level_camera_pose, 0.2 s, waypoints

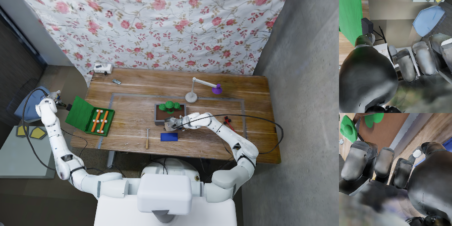R -1 1311 557, 4 98 19, 99 -1 -13, 19, tips 33 -145 242, 31 -174 243, 29 -143 144, 51 -139 138, 63 -149 117. L -722 1159 664, 0 100 0, -73 0 68, 40, tips -46 145 230, -44 194 230, -14 157 133, 6 159 130, 24 168 117. Camera 1392, -1 89 46, 100 1 0
R500828389504598519599499487019t500500500i500500500m500500500r500500500l500500500 L319790416500600500427500568040t500500500i500500500m500500500r500500500l500500500

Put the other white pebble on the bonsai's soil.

R498818402503591541599502487011t500501500 L319790416500600500426500568043i500499500
